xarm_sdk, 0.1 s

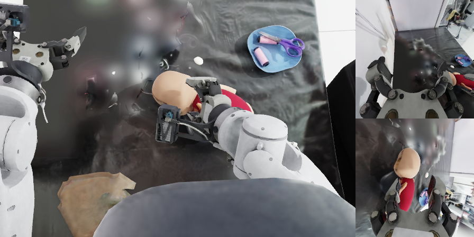R 493 -22 131, 65 41 -64, 73 -12 67, 72. L 561 238 315, 95 -16 -27, -16 -99 1, 121. Camera 150 20 986, 32 -1 -95, -2 -100 0
right.set_servo_cartesian([492.5, -21.7, 131.4, 133.6, -22.2, 102.7])
right.set_gripper_position(511)
left.set_servo_cartesian([560.7, 238.3, 315.1, 177.5, -74.1, -6.8])
left.set_gripper_position(850)

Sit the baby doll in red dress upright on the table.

right.set_servo_cartesian([482.7, -22.1, 127.3, 131.5, -15.2, 99.3])
right.set_gripper_position(622)
